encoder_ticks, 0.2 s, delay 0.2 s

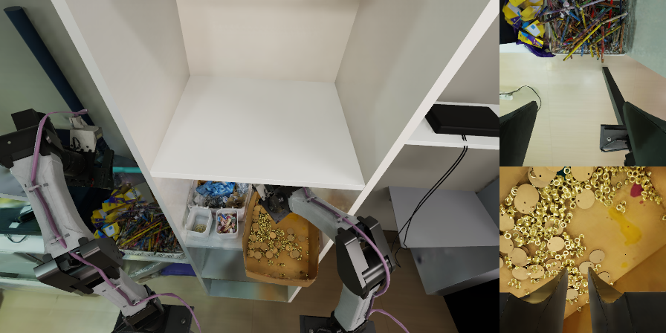R joints 33 105 78 -43 4 -12, 336 -85 110, 34 13 -93, 67 -73 14, 20. L joints 37 97 126 -92 16 33, 273 447 351, 50 3 -86, 0 -100 -3, 87. Camera -93 0 899, 64 3 -77, 7 -100 2
2424,3241,2940,1562,2097,1915,20,2464,3152,3476,998,2229,2427,87

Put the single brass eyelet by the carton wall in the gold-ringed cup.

2349,3214,2887,1520,2018,1603,19,2464,3152,3476,998,2229,2427,87
